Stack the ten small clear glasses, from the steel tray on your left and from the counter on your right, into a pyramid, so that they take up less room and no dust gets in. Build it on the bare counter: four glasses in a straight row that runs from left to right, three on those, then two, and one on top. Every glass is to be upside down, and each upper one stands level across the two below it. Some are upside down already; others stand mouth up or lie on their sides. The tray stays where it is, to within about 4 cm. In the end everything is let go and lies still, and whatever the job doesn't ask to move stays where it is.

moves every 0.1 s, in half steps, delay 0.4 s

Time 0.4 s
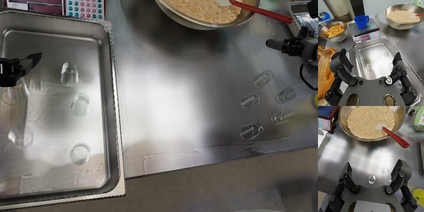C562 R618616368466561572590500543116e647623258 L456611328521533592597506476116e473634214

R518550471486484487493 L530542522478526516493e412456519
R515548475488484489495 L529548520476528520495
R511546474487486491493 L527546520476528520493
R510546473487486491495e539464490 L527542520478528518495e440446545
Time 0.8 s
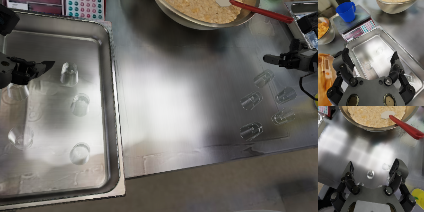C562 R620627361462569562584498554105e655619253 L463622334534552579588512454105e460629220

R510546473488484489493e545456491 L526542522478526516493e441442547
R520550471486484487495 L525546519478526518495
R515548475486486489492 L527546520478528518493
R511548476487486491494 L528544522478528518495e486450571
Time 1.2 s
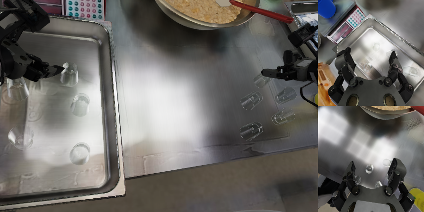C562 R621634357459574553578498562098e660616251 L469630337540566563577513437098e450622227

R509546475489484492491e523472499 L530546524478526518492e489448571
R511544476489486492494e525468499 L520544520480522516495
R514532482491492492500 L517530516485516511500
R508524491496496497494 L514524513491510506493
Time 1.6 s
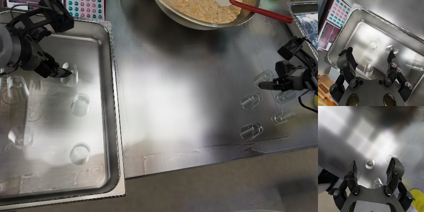C562 R624644351460582541570498571089e665610250 L474640341542580543561510422089e444613238

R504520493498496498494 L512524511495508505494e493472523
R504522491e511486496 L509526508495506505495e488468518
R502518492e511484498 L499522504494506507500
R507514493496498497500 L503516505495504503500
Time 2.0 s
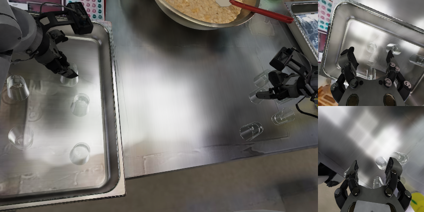C562 R625651348460585534565499576082e668607250 L478647344539587529550506414082e445606249

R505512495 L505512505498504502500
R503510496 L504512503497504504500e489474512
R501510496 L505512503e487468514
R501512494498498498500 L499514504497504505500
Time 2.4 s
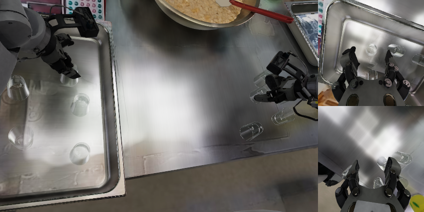C562 R625654346461586533564500577078e669606249 L480651345538589525547504412078e444602252

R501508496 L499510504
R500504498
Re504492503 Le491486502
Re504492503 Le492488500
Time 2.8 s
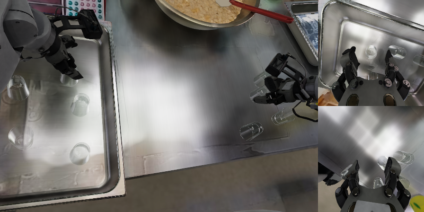C562 R626656346461586532563500578078e669606249 L480654346537590522544504410078e444599254

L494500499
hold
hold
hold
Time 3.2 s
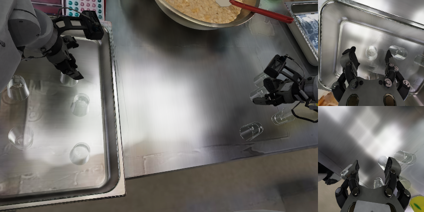C562 R625657345461587531563500578078e669605249 L481654346537590522544504410078e444598255

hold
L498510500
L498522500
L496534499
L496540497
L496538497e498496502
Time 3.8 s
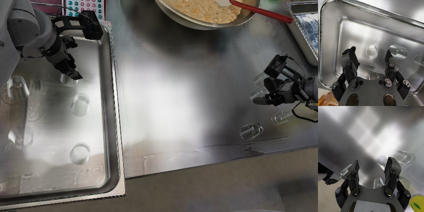C562 R626657345461587531563500578078e669605249 L480655346536591522544504410078e444598255

L496536497e495490503
L490528500500500502494
L494522501500498502494
L500514500498500500488
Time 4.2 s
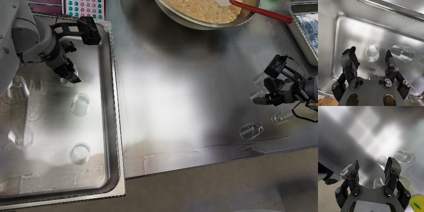C562 R626657345461587531563500578078e669605249 L480662346538590522544503410078e444599255

L502512498498500500488
L500506500500500500488e493488503
L502502500500500500488e491486502
L496500499500500502488
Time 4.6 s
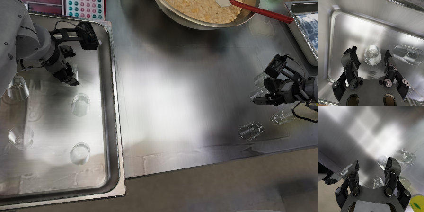C562 R626657345461587531563500578078e669605249 L479666346537591521544503410069e444598255

L500500502500500500488
L500500500500500500488
L500500500500500500488
L500500500500500500488
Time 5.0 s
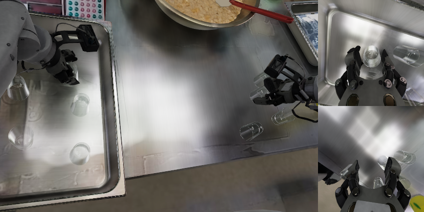C562 R626657345461587531563500578078e669605249 L479667346537591521544503410051e444597256

L500500500500500500494
L500500500500500500494
R504500503500504500500 L502482500500500500494
R507498506500510500500 L504466501500500500504
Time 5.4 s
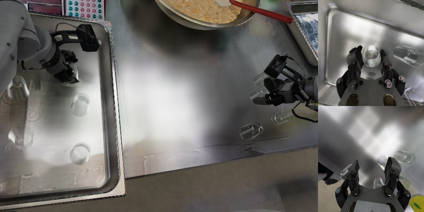C562 R626657345461587531563500578078e669605249 L479667346537591521544503410046e444597256

R509496506500516500500 L518446504
R509496504500518500500 L530436504502498498500
R508500502500512500500 L527450506
R508500502500514500500 L536464503e495482505
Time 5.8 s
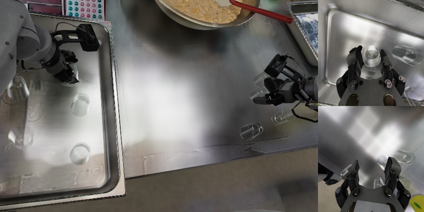C562 R626656346462587533566500575078e669605249 L479664345537591520544502410046e443596256

R509498504500518500500e507492495 L553468499500496498500e498484508
R507498504500518500500e507492497 L564464497
R508500502498518498500 L566472497502498498500
R505500503498518500500 L572478498503496496500
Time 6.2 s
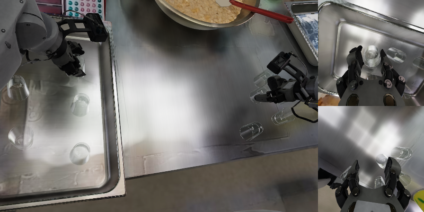C562 R628656348466586537574500567078e670605248 L485655346537590522546503411046e442593257

R505500503500518500500 L572482496
R505500503500518500500 L573488494500498498500
R504500503500518500500 L576488497501496496500
R504500503500518500500 L574490497
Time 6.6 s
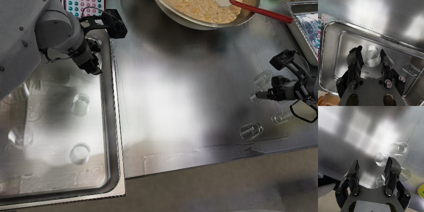C562 R630655349472587541583500555078e670604248 L498649345537590524549503413046e443592259

R504500503500518500500 L572496496500496498500
R505500503500518502500 L574498497500496498500
R504500503500518502500 L575498495500498498500
R505502503500518500500 L573506494502496498500
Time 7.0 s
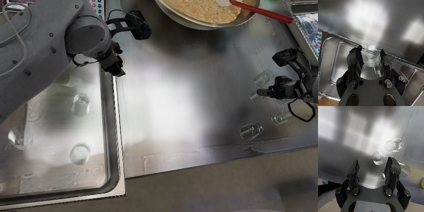C562 R632654350479587545590500543078e670605247 L512647345539589525551502414046e448594262

R504502503500518500500 L572514496503496496500
R504502503498518500500 L571518492501498496500
R503502505498518502500 L564532495498496498500
R503500507500518502500e498498508 L558542496
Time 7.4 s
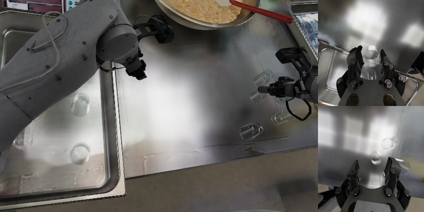C562 R634654352485586548596500529078e669606247 L526646344538588527555502417046e454596265

R505502507500518500500e501496506 L550546494500498498500
R504500503500510498500 L531528496
R501502504502506500500 L517530497
R504506503500506500500 L510532502500498498500
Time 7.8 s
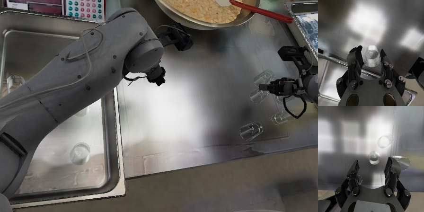C562 R636654353492587549599501515078e668607248 L540652343539587528557501418046e460599267

R504510501500506500500 L509536498
R502508502500506500500 L507528497
R500508500 L506522499
R498506500498504502500 L504518499500498500500
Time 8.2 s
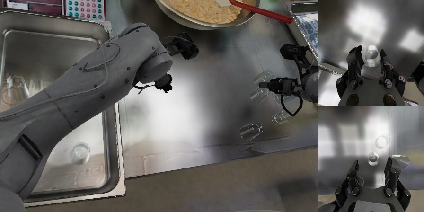C562 R637655354496587550600500508078e668607249 L544658343540587529558501419046e464602268

R500506502 L504516499
R500504502500504500500e504494503 L506516499
R500504502e504492501 L506516499
L504516499
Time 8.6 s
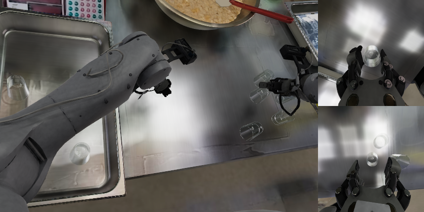C562 R638656354498587550600500505078e668607249 L545663343540587530559500419046e466604267

L502510498
L502504500
hold
hold
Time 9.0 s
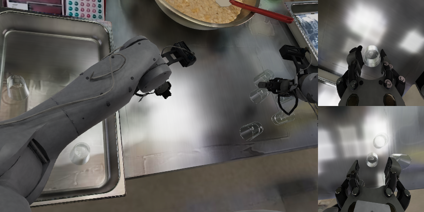C562 R638657354499587550600500503078e668607250 L546665343540587530559500419046e466605267

hold
hold
hold
hold
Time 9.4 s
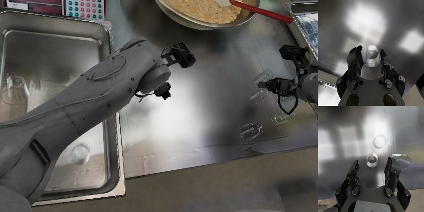C562 R638657355499587550600500503078e668607250 L546666343540587530559500419046e467605267

R500512500 L500504498
R500524500 L500506498
R496538497500502500500 L498510498
R495544495 L498512498
R495544493 L498512498
R497540495 L500510498
R497534495498500502494 L500508500
R497528495498500502494 L500508498
